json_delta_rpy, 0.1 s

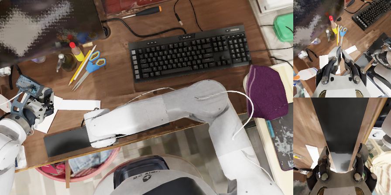R 309 105 12, 7 1 -100, -100 -2 -7, 72. L 444 232 196, 61 -54 -58, -66 -75 -1, 0. Camera 169 -6 1081, 21 -5 -98, -25 -97 0

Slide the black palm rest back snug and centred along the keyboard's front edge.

{"right": {"rotation": {"roll": 0.2, "pitch": 0.0, "yaw": 0.1}, "grip": 0.44}}
